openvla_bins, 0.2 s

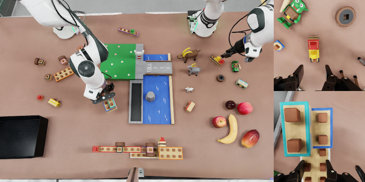R -190 19 993, 3 32 95, -91 40 -10, 46. L 573 -241 1058, -19 11 98, -75 62 -22, 48. Camera 1047, -2 -33 -94

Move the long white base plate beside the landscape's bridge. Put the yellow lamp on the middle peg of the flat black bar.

151 131 125 128 132 142 16 128 128 128 129 129 128 136
